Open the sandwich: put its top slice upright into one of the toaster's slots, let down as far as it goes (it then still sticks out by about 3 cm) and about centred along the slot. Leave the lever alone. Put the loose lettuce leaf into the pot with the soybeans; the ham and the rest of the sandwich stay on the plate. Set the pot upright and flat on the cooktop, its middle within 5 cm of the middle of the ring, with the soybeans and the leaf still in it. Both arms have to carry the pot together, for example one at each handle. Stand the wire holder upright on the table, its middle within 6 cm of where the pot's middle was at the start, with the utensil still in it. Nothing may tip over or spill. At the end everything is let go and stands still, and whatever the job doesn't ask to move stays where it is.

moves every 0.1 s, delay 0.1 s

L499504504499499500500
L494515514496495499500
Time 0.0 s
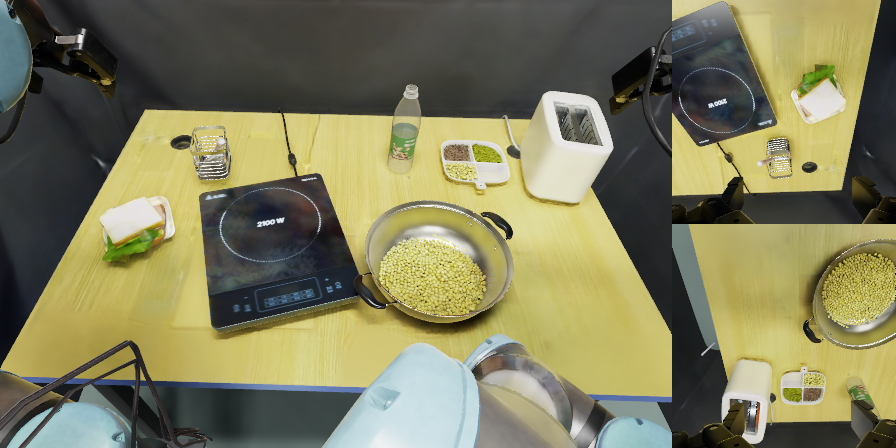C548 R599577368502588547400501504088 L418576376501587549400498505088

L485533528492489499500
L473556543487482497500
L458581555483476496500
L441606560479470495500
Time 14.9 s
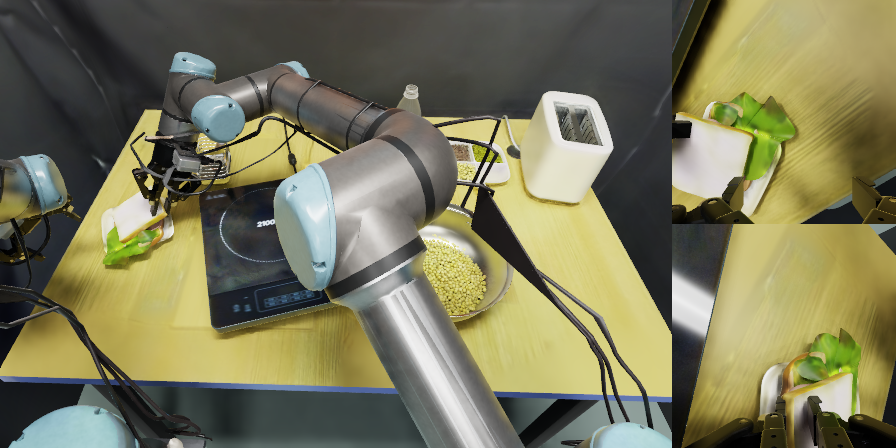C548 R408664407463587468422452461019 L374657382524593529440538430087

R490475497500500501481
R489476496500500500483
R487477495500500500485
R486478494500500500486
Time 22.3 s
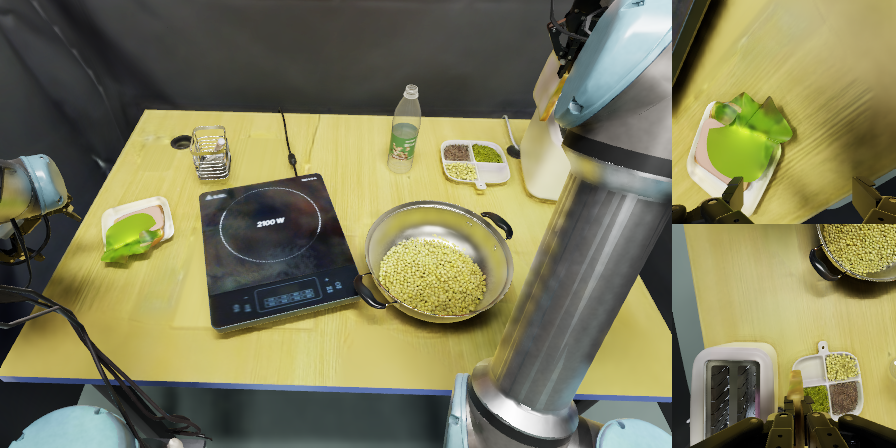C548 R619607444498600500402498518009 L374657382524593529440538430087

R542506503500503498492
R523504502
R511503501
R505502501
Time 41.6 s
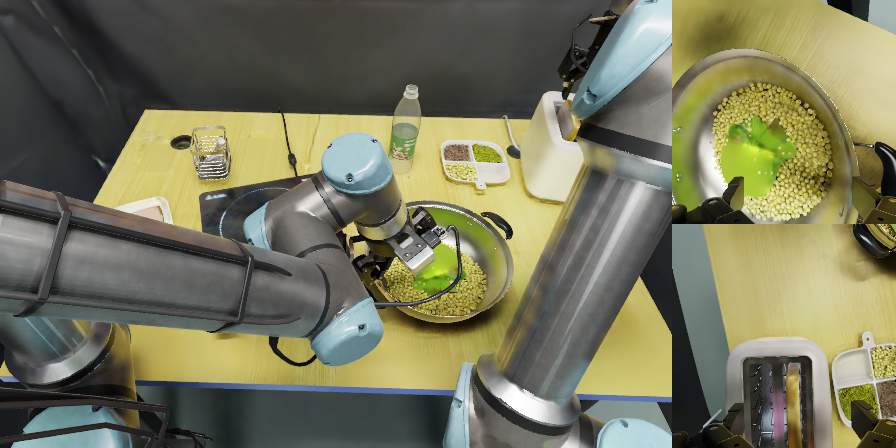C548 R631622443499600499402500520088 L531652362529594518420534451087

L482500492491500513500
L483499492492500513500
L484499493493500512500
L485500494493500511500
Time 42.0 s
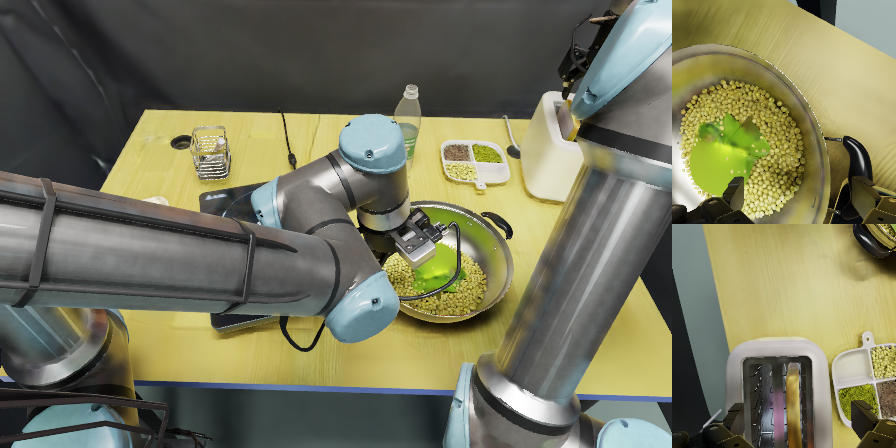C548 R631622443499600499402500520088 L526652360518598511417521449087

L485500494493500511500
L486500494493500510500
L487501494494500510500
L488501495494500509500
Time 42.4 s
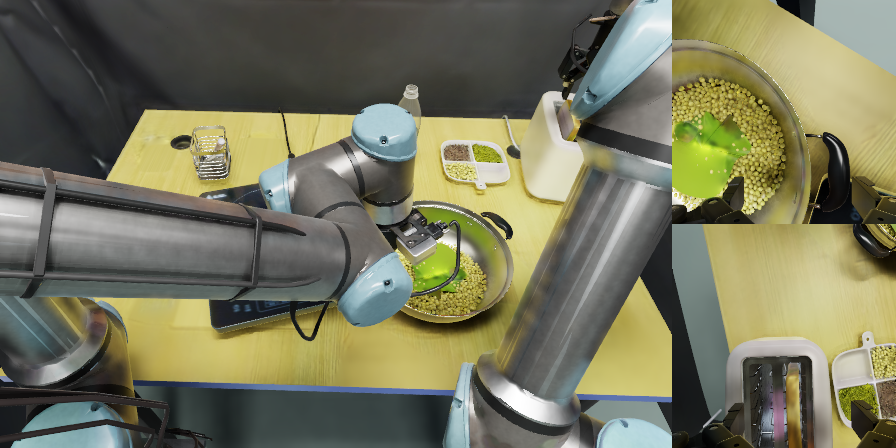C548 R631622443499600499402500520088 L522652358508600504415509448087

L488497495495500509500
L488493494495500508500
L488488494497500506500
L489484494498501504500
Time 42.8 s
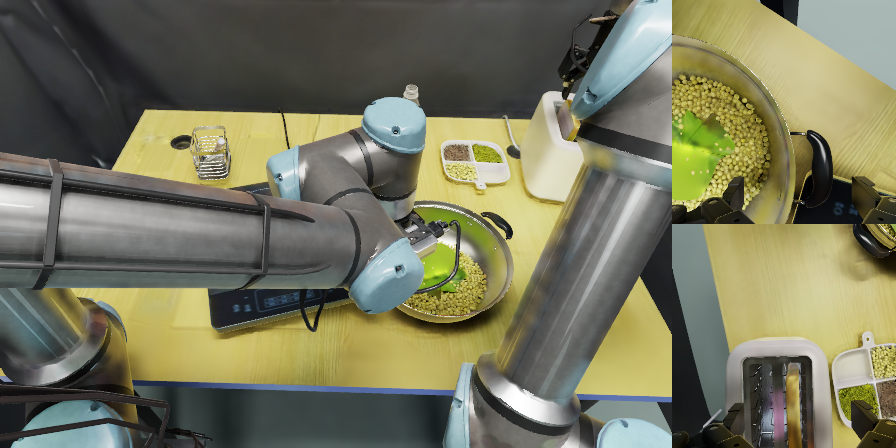C548 R631622443499600499402500520088 L520652357501600501415502448087

L492486496
L495489497
L498494498
L499496499
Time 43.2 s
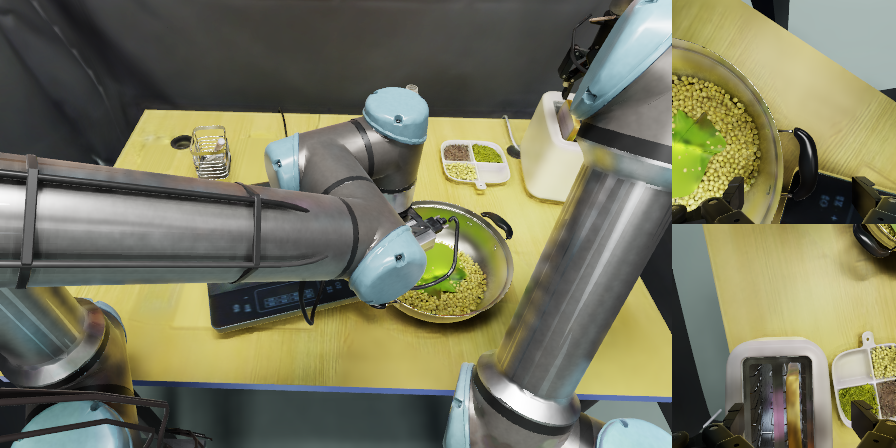C548 R631622443499600499402500520088 L518648356500600500415500448087

hold
hold
hold
hold
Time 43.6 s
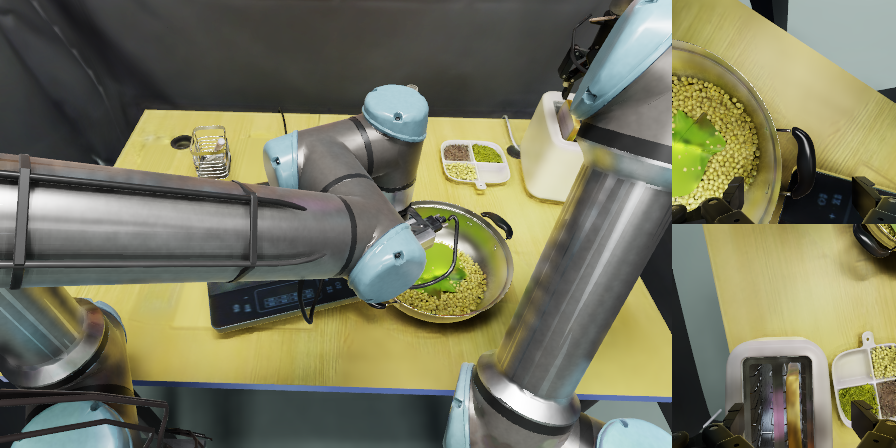C548 R631622443499600499402500520088 L518648356500600500414500448087

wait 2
R496501497500498500500
R484503490500494500500
R467507478500487500500
R448512464501479500500
R431518448501471500500
R418525433501464500500
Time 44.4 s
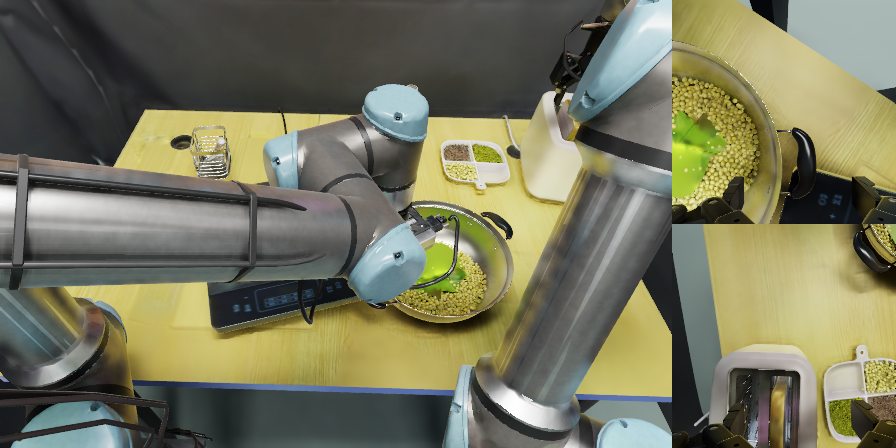C548 R622624437499600499400499508088 L518648356500600500414500448087

R410532419500460500500
R429527434500468500500
R429531427500468500500
R433533424500468500500
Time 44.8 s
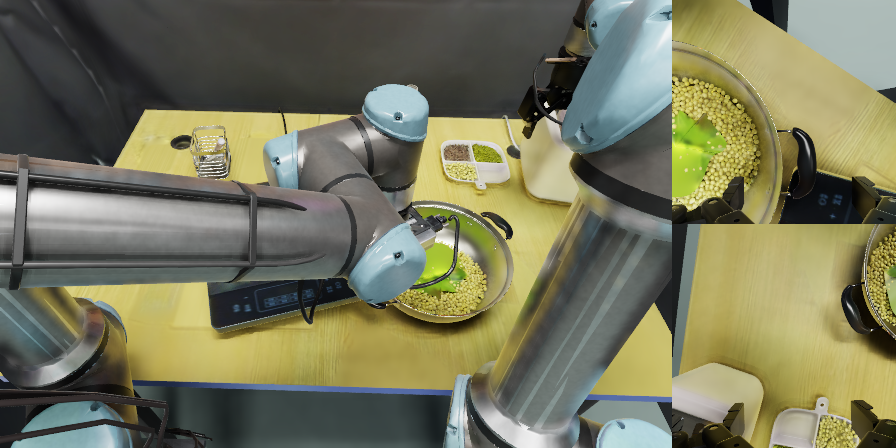C548 R603631420499600499402499479088 L518648356500600500414500448087

R434535421500468500500
R441534425500471500500
R455528439500477500500
R470520459501484500500
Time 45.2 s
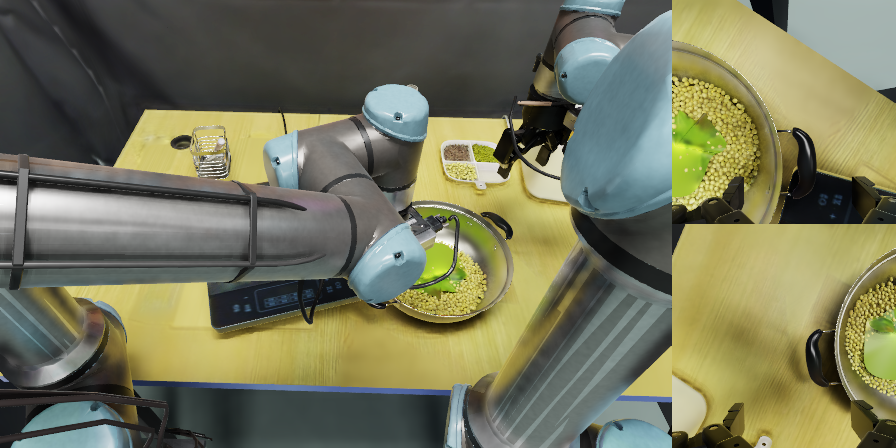C548 R588639402499600499411499455088 L518648356500600500414500448087

R483512475501491500500
R491506487501495500500
R495503494
R498501497
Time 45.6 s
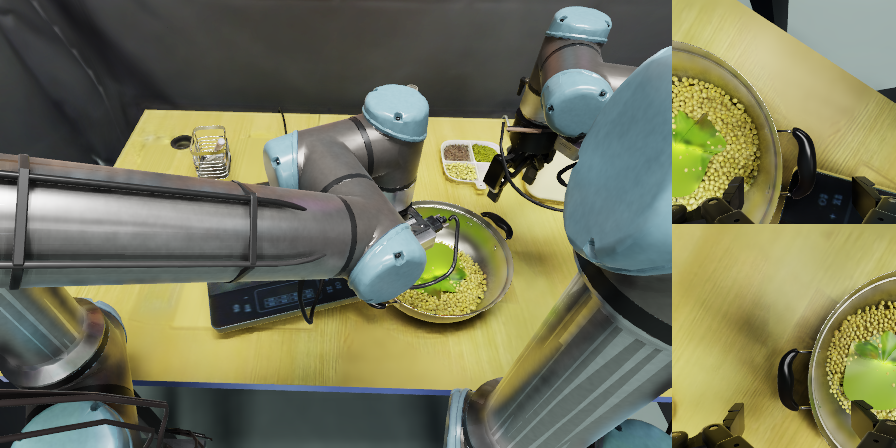C548 R584642396500600500414499448088 L518648356500600500414500448087

hold
hold
hold
hold
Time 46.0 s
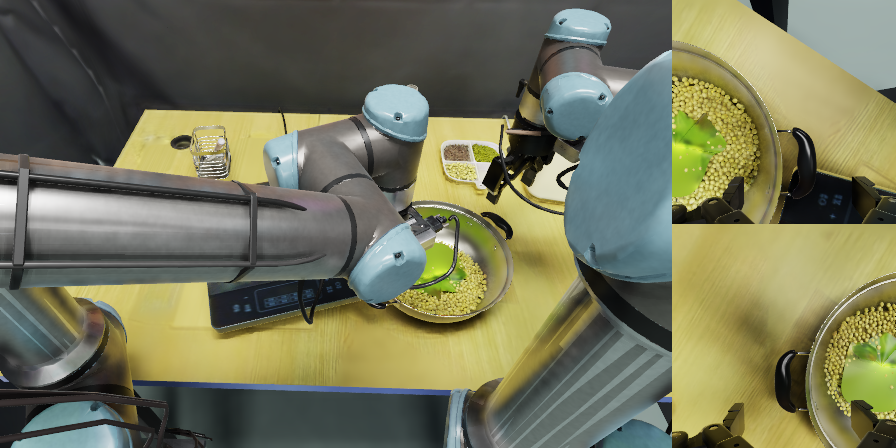C548 R583642396500600500415500448088 L518648356500600500414500448087

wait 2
R500505500499500500488 L500506500500500500489
R500510500499500500488 L500512500500500500489
R500516500499500500488 L501518499500500500489
R500520499 L501521499
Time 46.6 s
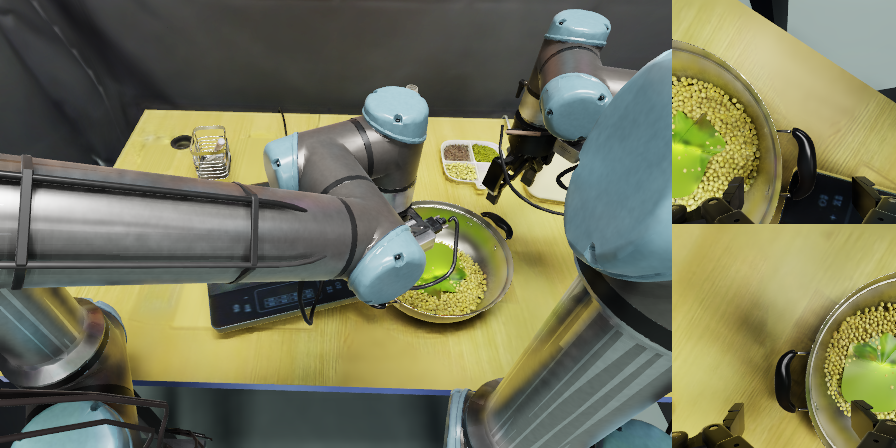C548 R583643396499600500415499448078 L518650356500600500414500448078

R500522499 L501523499
R500523499 L501524499
R500523499 L501524499
R499523499 L500524499
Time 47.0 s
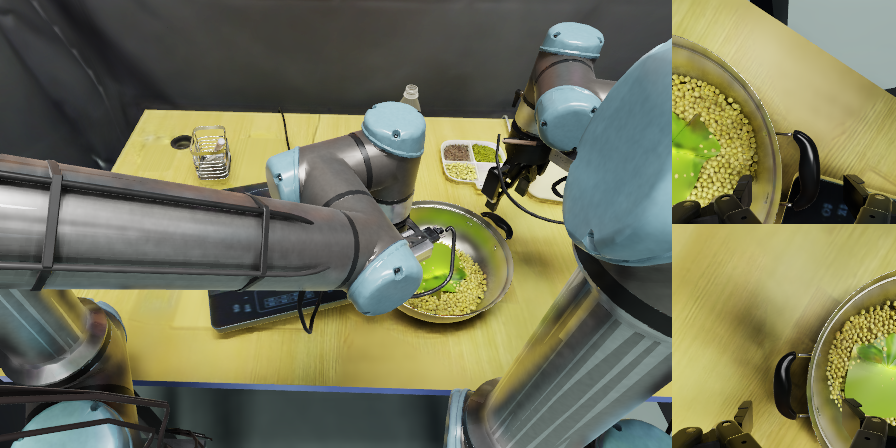C548 R583648396499600499415499448076 L518655356500600500414500448076

R499523498 L500524499
R499523498 L500524499
R500523498 L500519499
R500523499 L501513499
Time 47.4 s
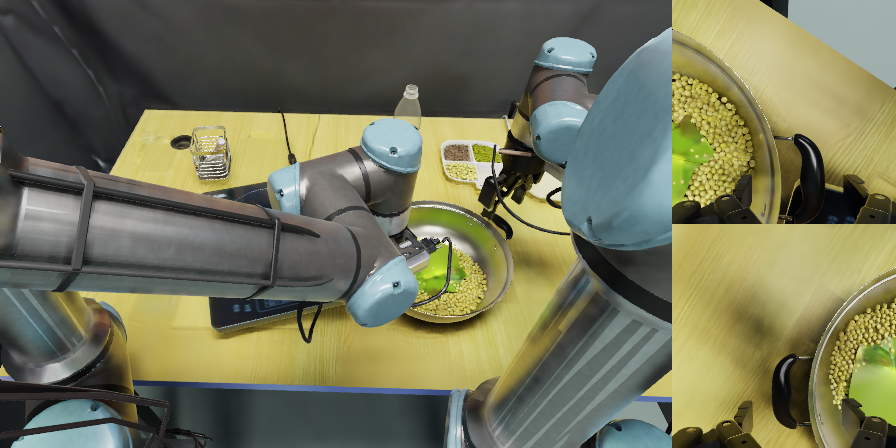C548 R583654396499600499415499448076 L518661356500600500414500448076

R500518499 L501507499
R500517499 L501504499
R500517499
R500515499
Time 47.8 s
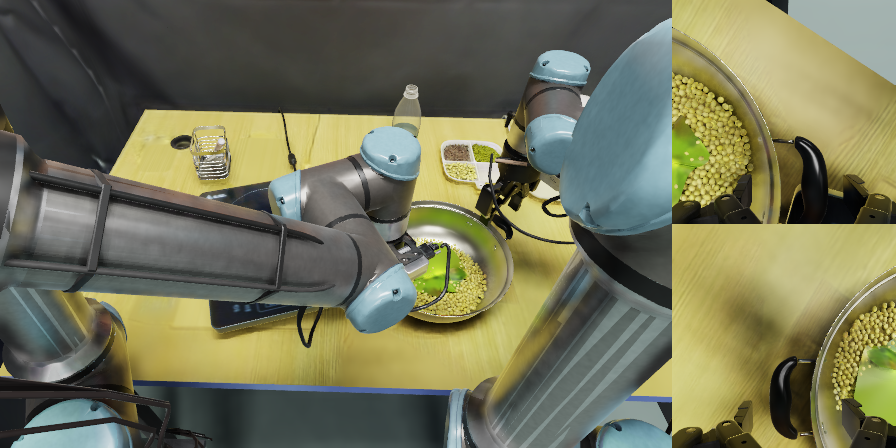C548 R583657396499600499415499448076 L518662356500600500414500448076

R500515499
R500514499
R500514499
R500512500
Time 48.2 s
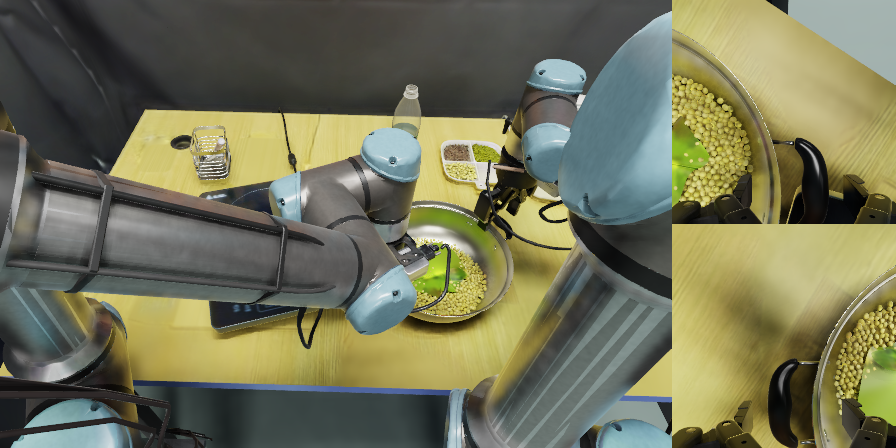C548 R583661395499600499415499448076 L518663356500600500414500448076

R500509500
R500506500
R500504499500500500460 L500499501500500500460
R500503499500500500460 L500499501500500500460
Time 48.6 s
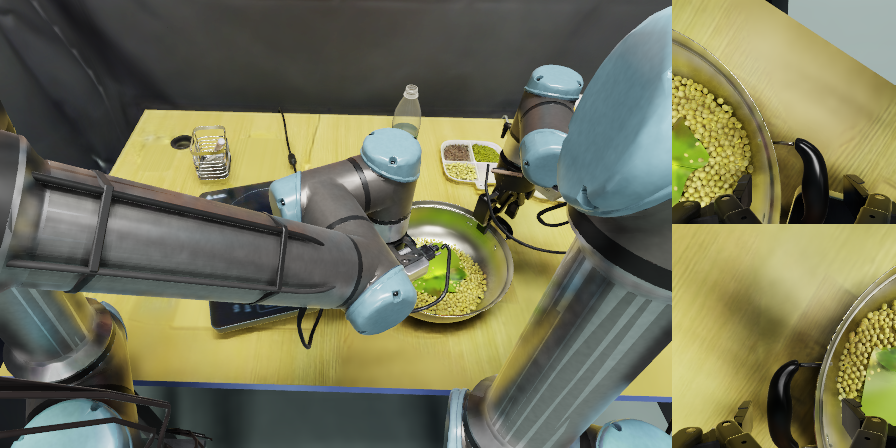C548 R583662395499600499415499448076 L518663356500600500414500448076

R500502499500500500460 L500499501500500500460
L500499501
R500500500500500500460 L500499501500500500460
R500500500500500500460 L500500501500500499460
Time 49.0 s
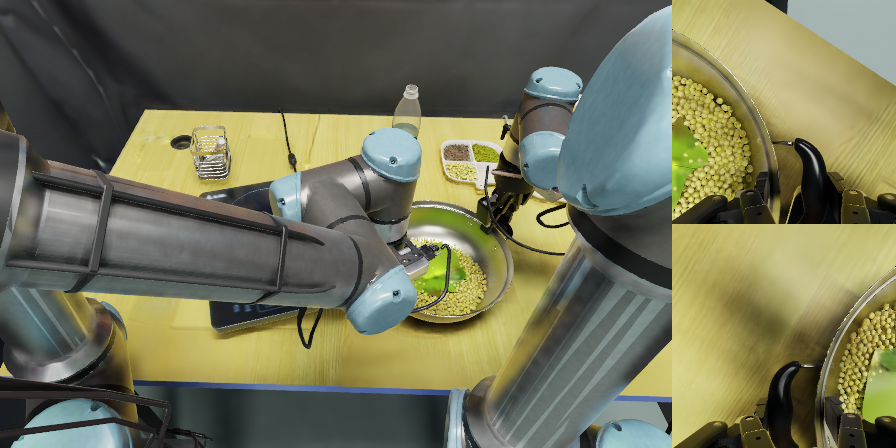C548 R583663395500600500415500448050 L518663356499600500414499448050

R499499499500500500460 L500500501500500499460
R500499499500500500460 L500500500500500499460
R500499499500500500460
hold
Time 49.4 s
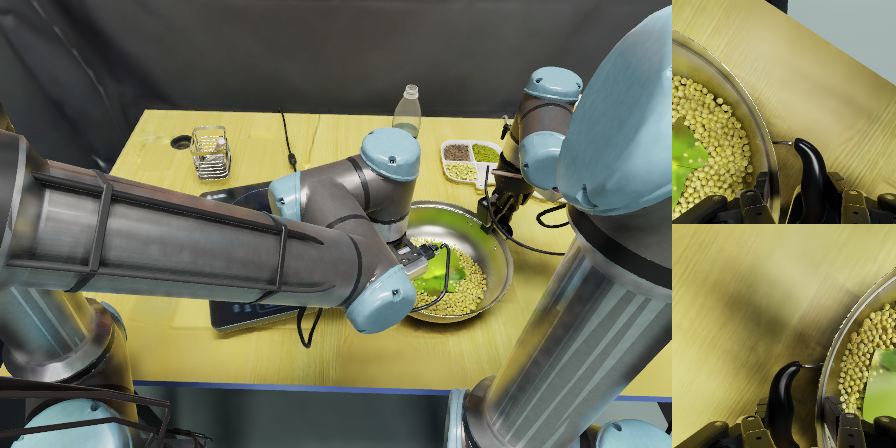C548 R583663395500600500415500448050 L518663356500600500414500448050

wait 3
R499493499 L501494500
R499487499 L501488500
R499481500 L501482500
R500476501 L501477501
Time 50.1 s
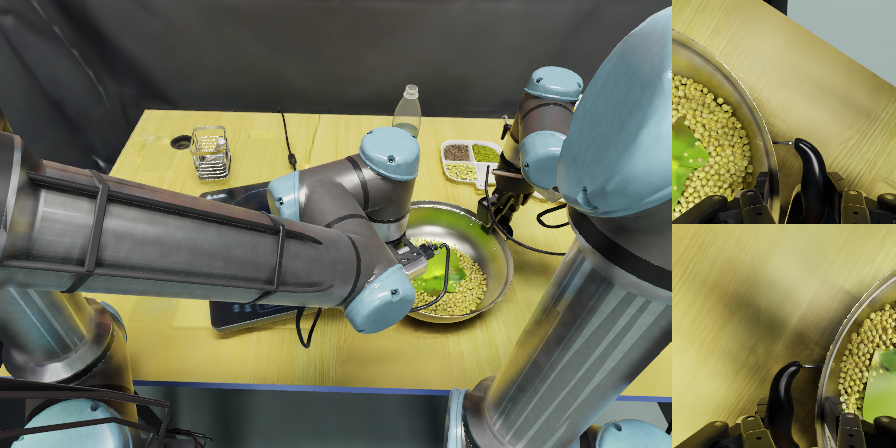C548 R583661395500600499415500448050 L518661355500600500414500448050

R500480501 L501481501
R500485501 L501486501
R500490501 L501491501
R499494501 L501495501
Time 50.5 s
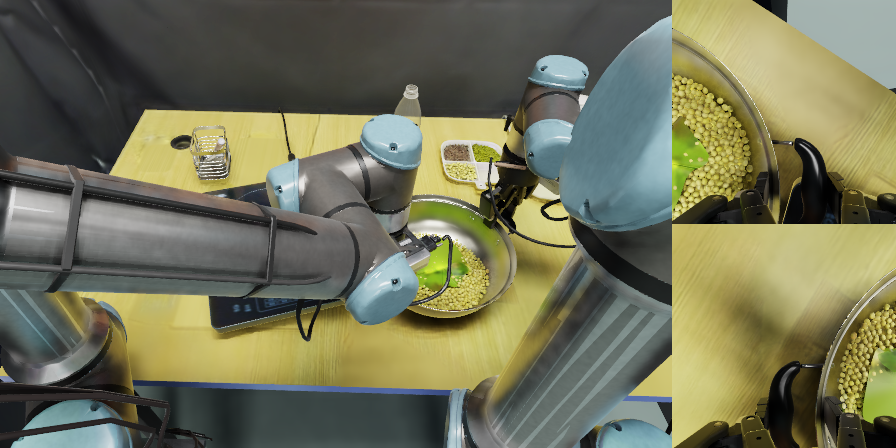C548 R583658395500600499415500448050 L518657356500600500414500448050

R499496501 L501497500
R499498500 L501498500
hold
hold
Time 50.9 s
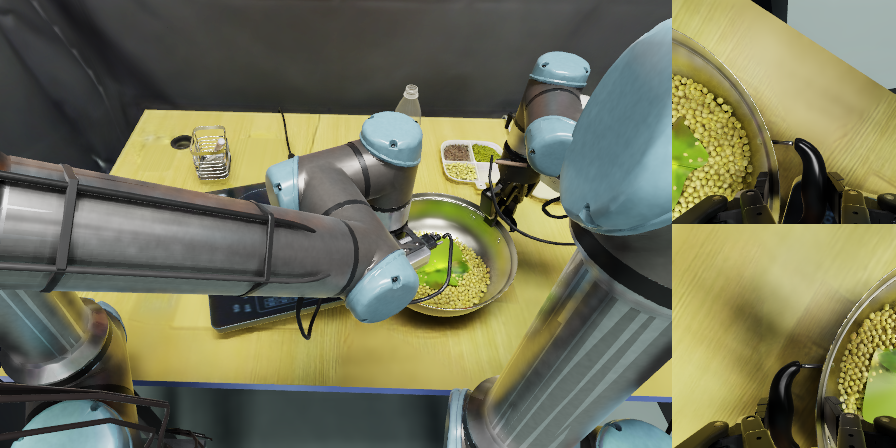C548 R583656395500600499415500448049 L518656356500600500414500448050

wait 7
R499494501 L501493501
R499488501 L500487501
R498482501 L500481501
R498479501 L500479501
R495478502 L497478502
R492478503 L494478503
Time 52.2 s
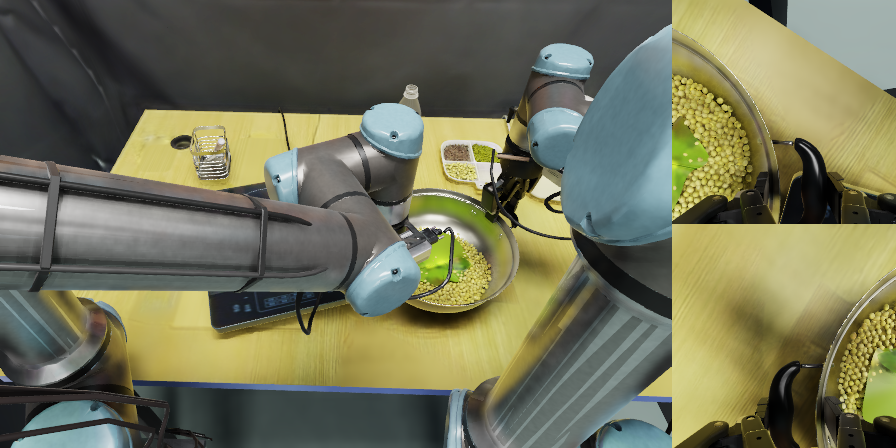C548 R583653395500600499415500448049 L517653356500600500414500448050

R490478503 L492478503
R489480504 L491479503
R486484505 L488483504
R483488506 L484487506
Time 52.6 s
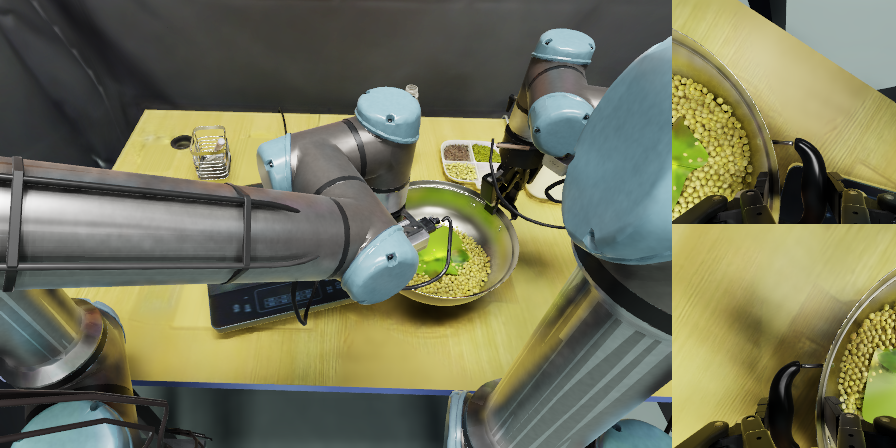C548 R581648396500600499415500448049 L515648356500600500414500448050

R480491507 L482490507
R479493507 L481492507
R478495507 L480494507
R477498507 L479496507
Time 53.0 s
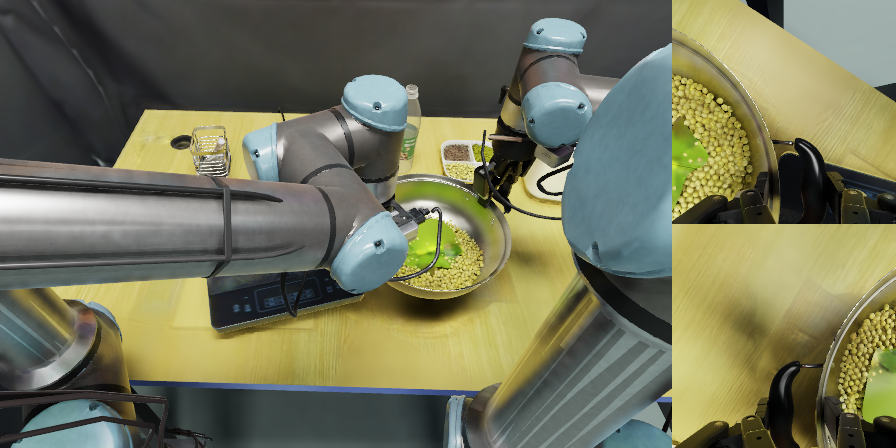C548 R576645398500600500415500448049 L511645358500600500414500448050

R476499507 L478498507
R477500507 L479499507
R476501507 L478499507
R476501508 L478499507
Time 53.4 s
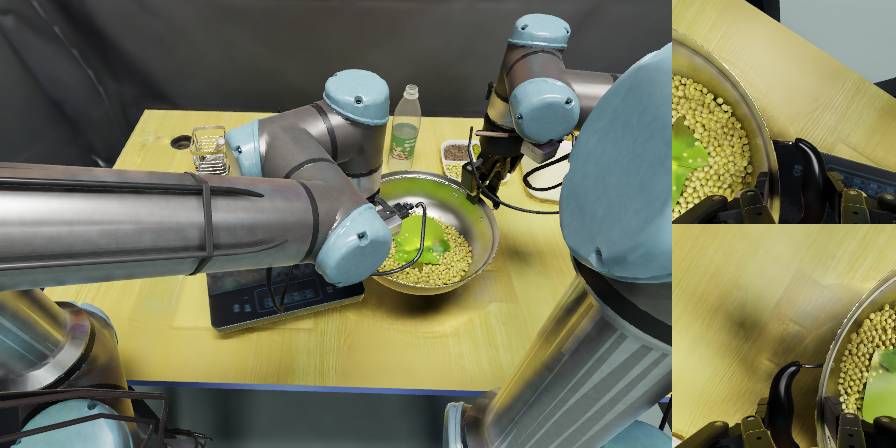C548 R571645399500600500415500448049 L506645360500600500414500448050

R476501508 L478499508
R477501508 L479499507
R477501508 L479499507
R476501508 L478500507
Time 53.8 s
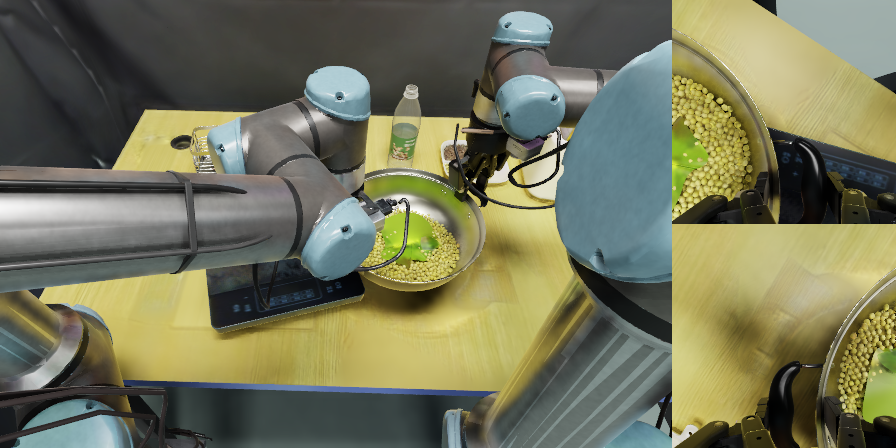C548 R565645401500600500415500448049 L499645362500600500414500448050

R476501508 L478500508
R476501507 L478500507
R476501507 L478500507
R476501507 L478499507
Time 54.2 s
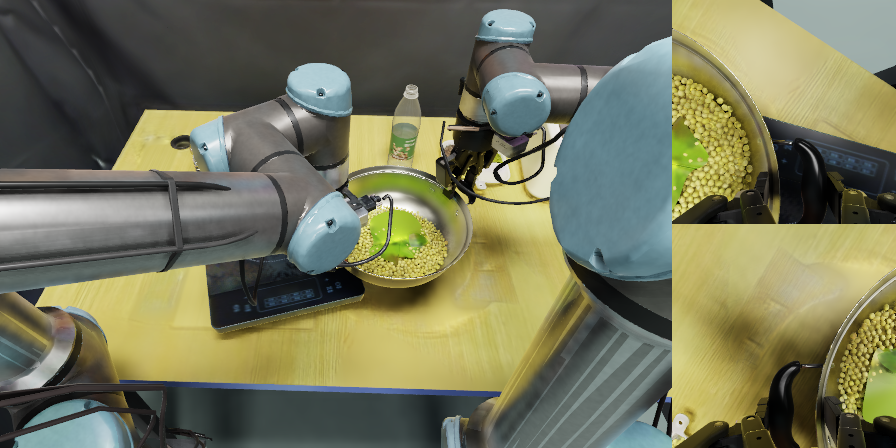C548 R560645403500600500415500448049 L495645363500600500414500448050

R476501508 L478499508
R477501508 L479499507
R476501508 L478499507
R476501508 L478500507
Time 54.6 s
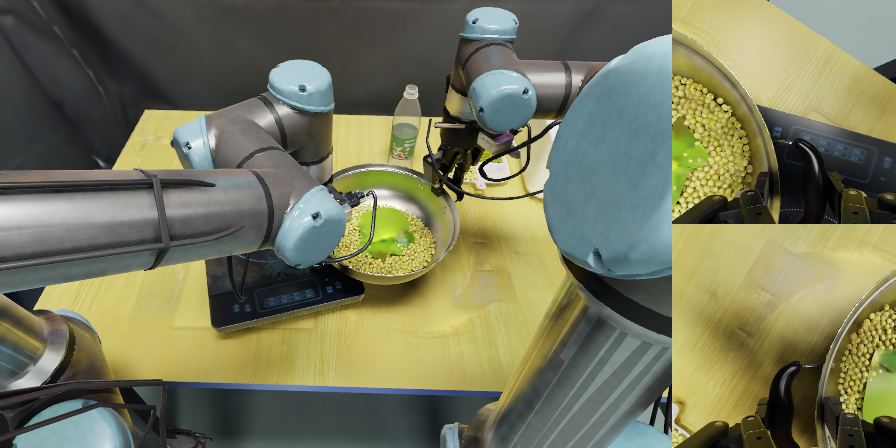C548 R554645405500600500415500448049 L489645365500600500414500448050

R476501508 L478500507
R477501507 L479500507
R476501507 L478500507
R476501507 L478500507
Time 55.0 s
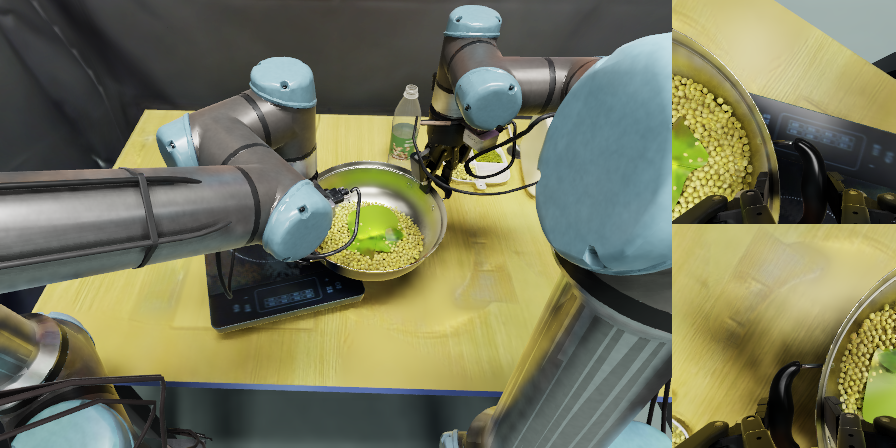C548 R550645406500600500415500448049 L484645367500600500414500448050

R476501508 L478500508
R476501508 L478500507
R476501508 L478499507
R476501507 L478499507
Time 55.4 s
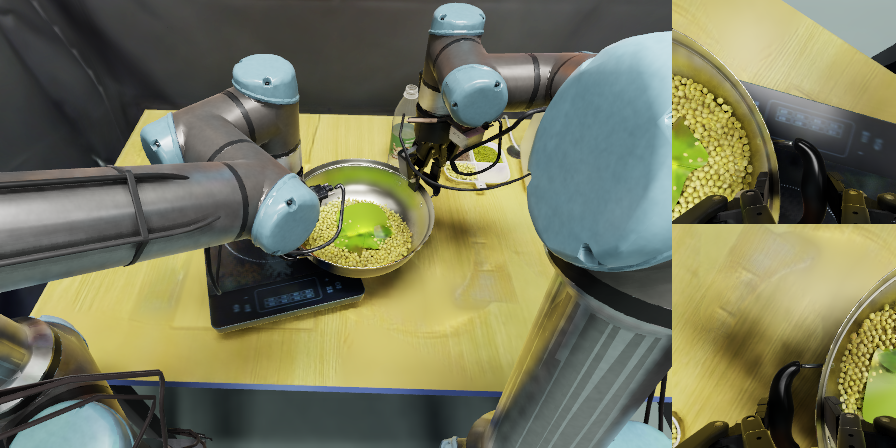C548 R543645408500600500415500448049 L478645369500600500414500448050

R476501507 L478499507
R477501507 L479500507
R476501507 L478500507
R476501508 L478500507
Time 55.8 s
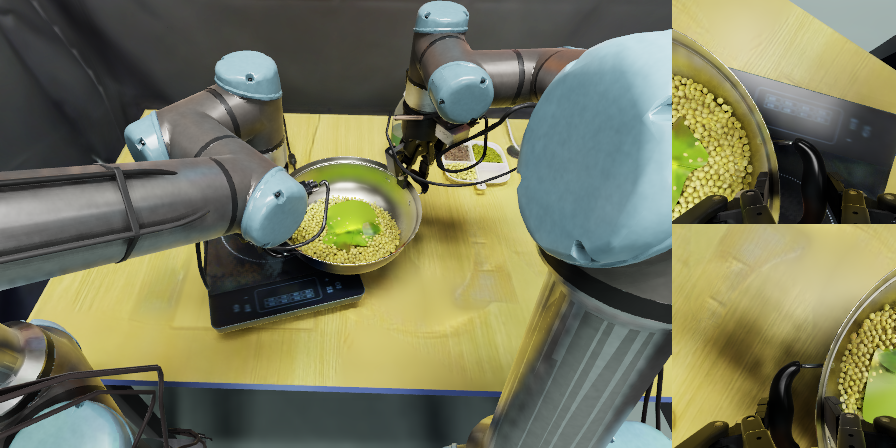C548 R539645410500600500415500448049 L473645370500600500414500448050

R475501508 L478500507
R476501508 L479500507
R476501507 L478500507
R476501507 L478500507
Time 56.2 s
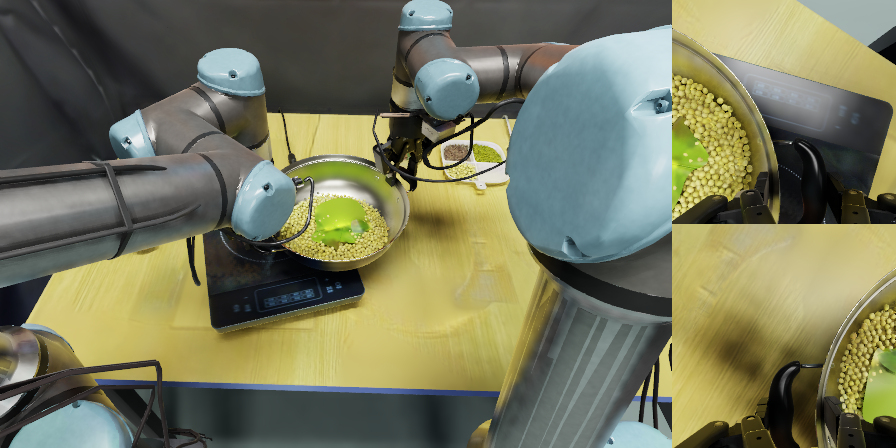C548 R533645412500600500415500448049 L468645372500600500414500448050

R476501507 L478500507
R477501507 L479500507
R476501507 L478500507
R476501508 L478500507
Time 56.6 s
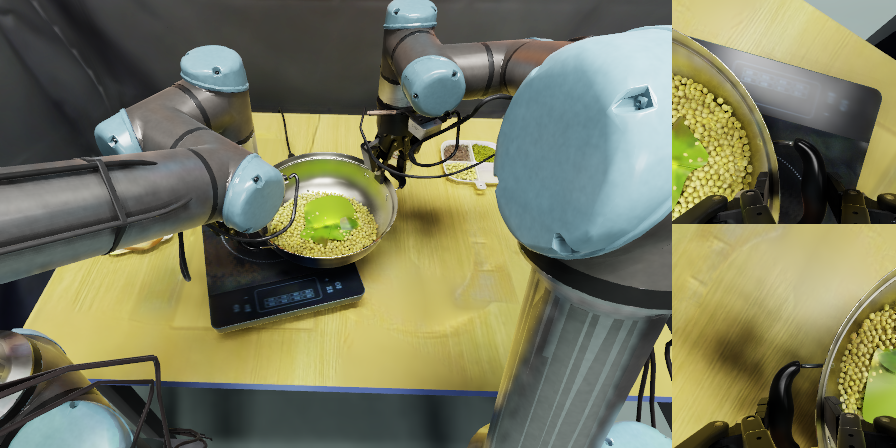C548 R527645413500600500415500448049 L462645374500600500414500448050

R475501508 L478500507
R476502508 L478499507
R476502508 L478499507
R476501508 L478499507
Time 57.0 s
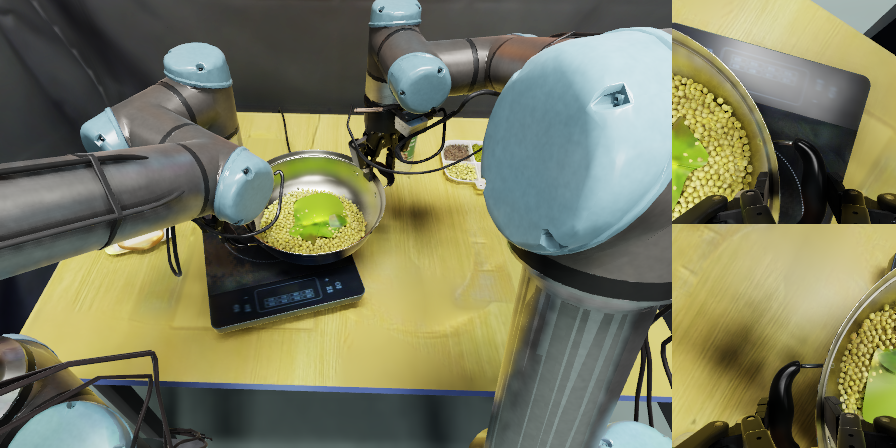C548 R522645415500600500415500448049 L457645375500600500414500448050

R476501508 L478500508
R477501508 L479500508
R477501508 L479500508
R477501508 L479500508
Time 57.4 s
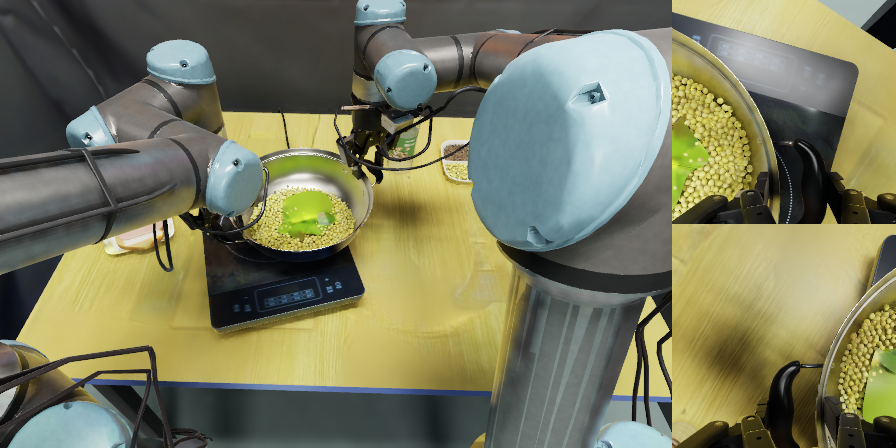C548 R517645417500600500415500448049 L451645377500600500414500448050

R476501508 L478500508
R477501508 L479499507
R477501508 L479499507
R476501508 L479499507
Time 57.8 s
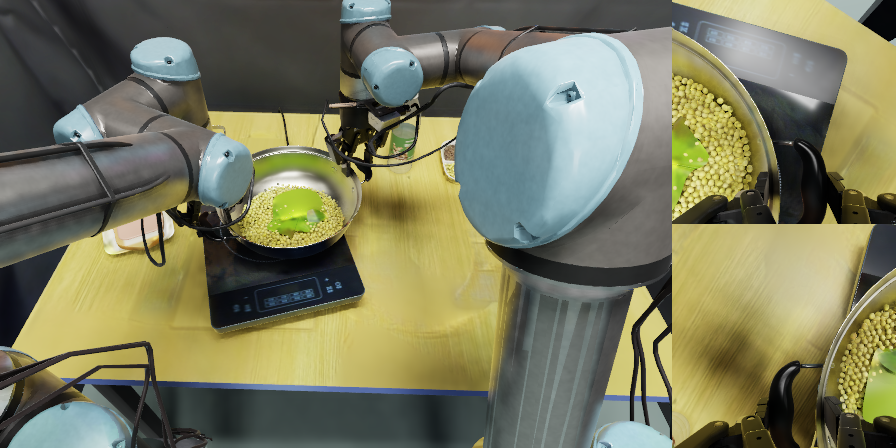C548 R512645418500600500415500448049 L446645379500600500414500448050

R476501508 L478500508
R477501508 L479500508
R478505507 L480503508
R479508507 L481507507
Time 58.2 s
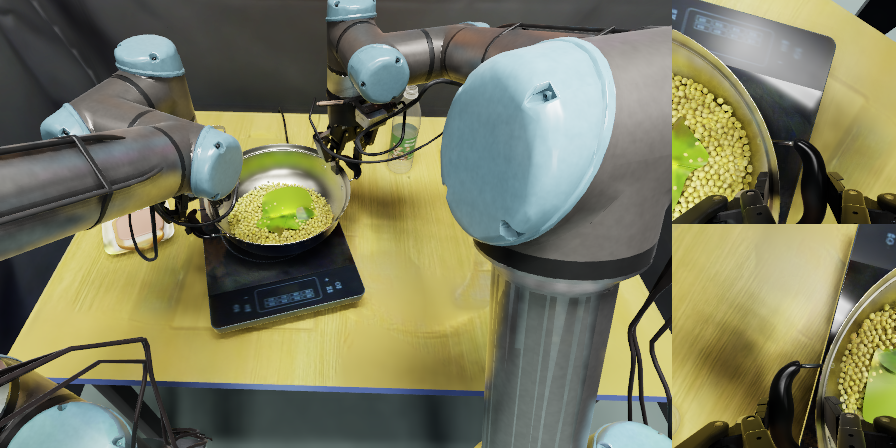C548 R506645420500600500415500448049 L441645381500600500414500448050

R480512507 L482510507
R483511506 L486510505
R488511504 L490510504
R492511503 L494510502
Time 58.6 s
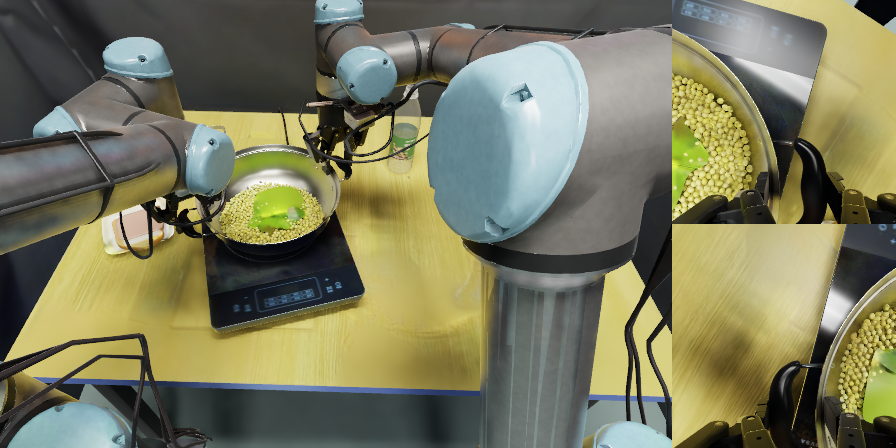C548 R502647422500600500415500448049 L436647382500600500414500448050

R495509501 L497507501
R497506501 L499505501
R498504500500500500520 L500503500500500500518
R499503500500500500520 L501502500500500500518
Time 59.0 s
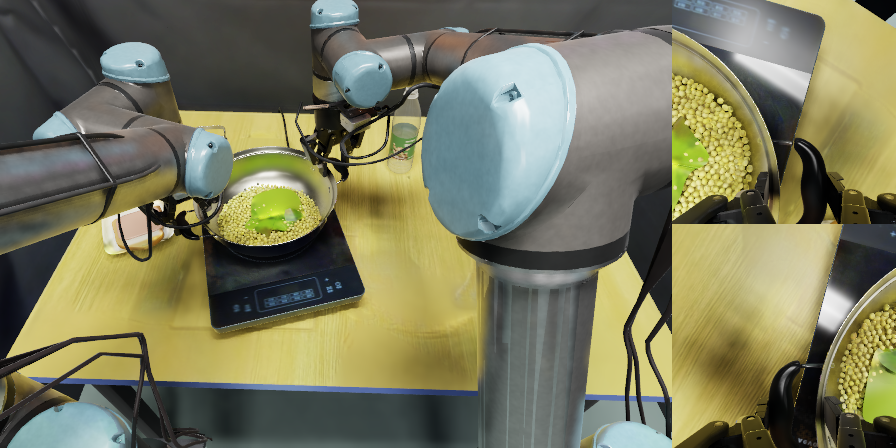C548 R501649422500600500415500448049 L436649382500600500414500448050

R499503500500500500520 L501501500500500500518
R499503500500500500520 L501501500500500500518
R499502500500500500518 L501501500500500500517
R500502500
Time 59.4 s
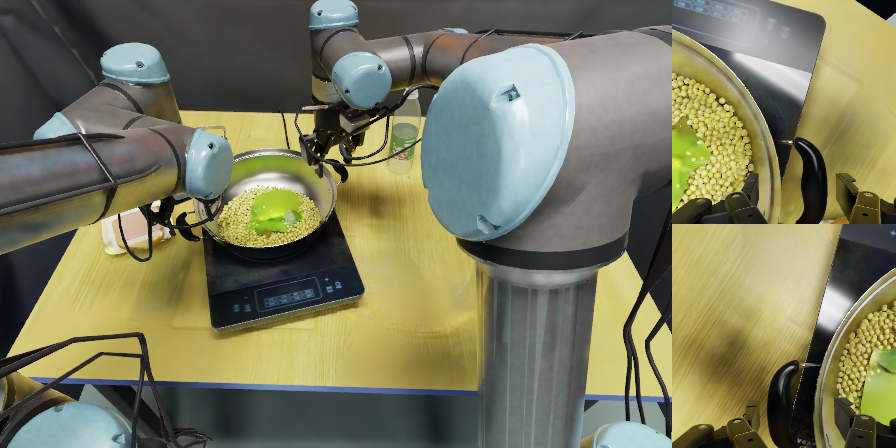C548 R501649422500600500415500448069 L436649382500600500414500448067

hold
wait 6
R500494500 L500494500
R500488500 L500488500
R500482501 L500482500
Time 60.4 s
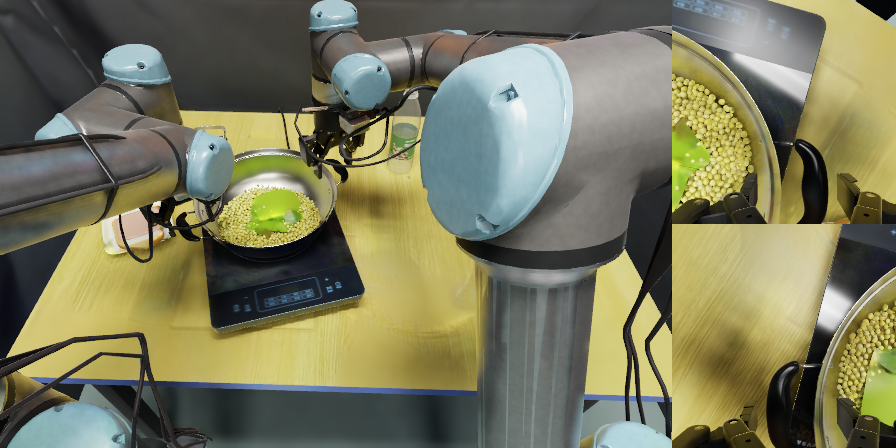C548 R501649422500600499415500448069 L436649382500600499414500448067

R500476501 L500477501
R500479501 L500481501
R500479501500500500520 L500480501500500500520
R500478501500500500520 L500480501500500500520
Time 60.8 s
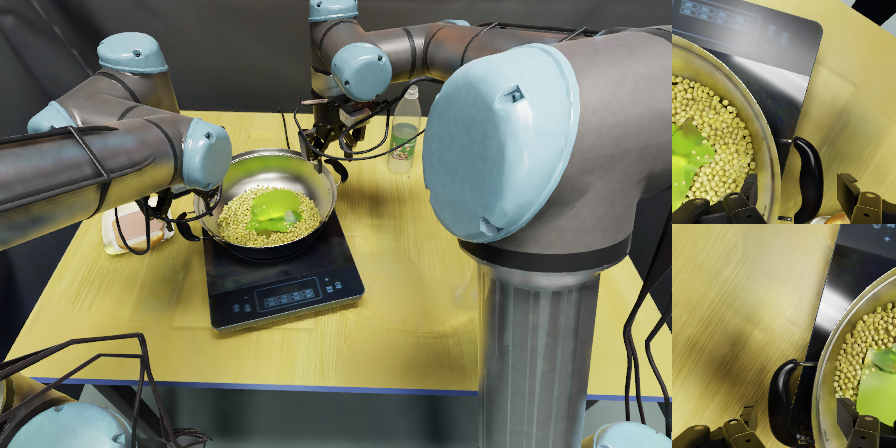C548 R501645422500600499415500448069 L436644382500600499414500448067

R500477501500500500520 L500478501500500500520
R500475501501500500520 L500476501500500500520
R500480501501500500509 L500481501501500500508
R500485501 L500486501
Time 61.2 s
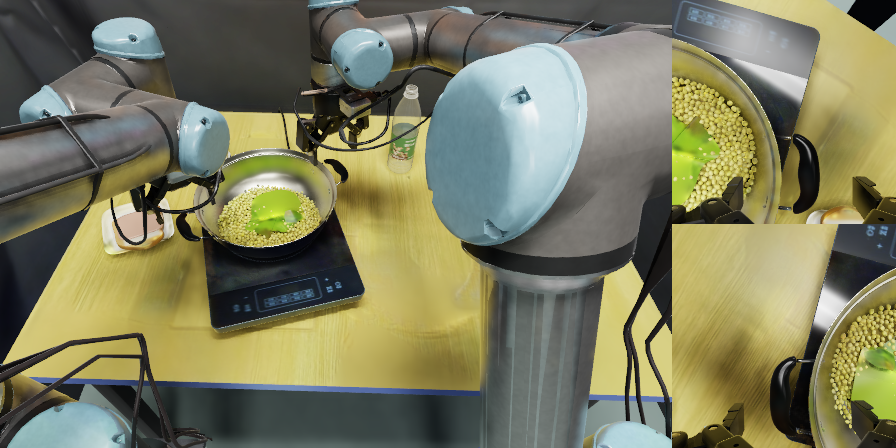C548 R501640422500600499415500448088 L436639382500600499414499448087

R500490501 L500492501
R500493500 L500495501
R500495500 L500497501
R500497500 L500498500
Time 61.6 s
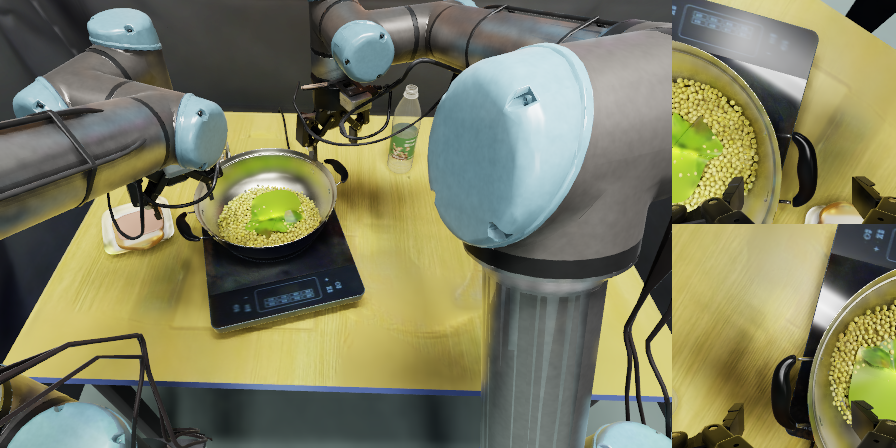C548 R501638422500600499415500448088 L436638382500600500414500448087

hold
hold
hold
hold
